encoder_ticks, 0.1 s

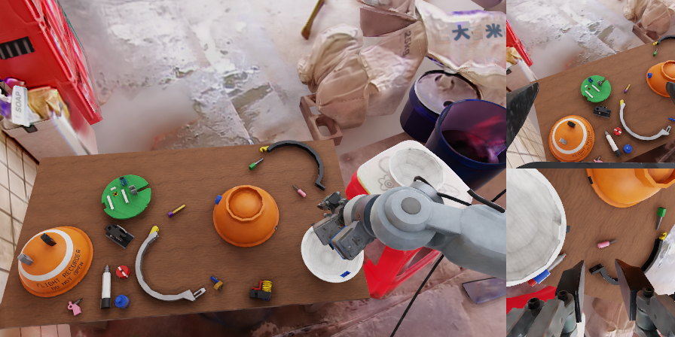R joints -141 -22 103 134 -5 -30 -58, 404 -158 632, 44 18 -88, 69 56 46, 28. L joints 36 82 28 -104 -118 5 72, 297 462 1017, 75 -27 -60, -36 -93 -2, 101. Camera 103 31 1381, 50 -4 -87, -8 -100 0
448,1796,3222,3570,1988,1708,1387,28,2453,2978,2369,869,702,2100,2862,101

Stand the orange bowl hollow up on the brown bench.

450,1705,3218,3540,1974,1711,1363,28,2453,2978,2369,869,702,2100,2862,101
